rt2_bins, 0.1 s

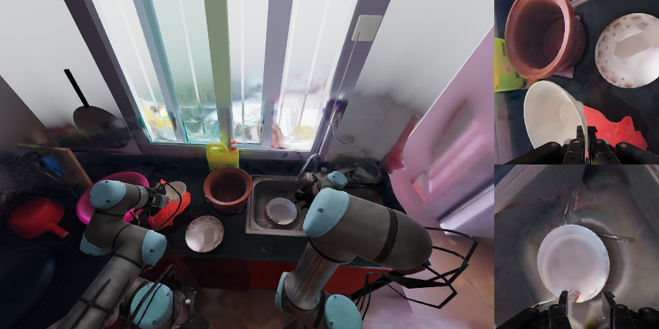R 507 -264 197, 17 31 -93, -46 -81 -36, 42. L 345 360 420, 51 -9 -86, -84 15 -52, 7. Camera -99 0 1113, 70 3 -72, 5 -100 1

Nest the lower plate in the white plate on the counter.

0 128 129 114 128 128 128 132 128 128 128 128 128 128 255
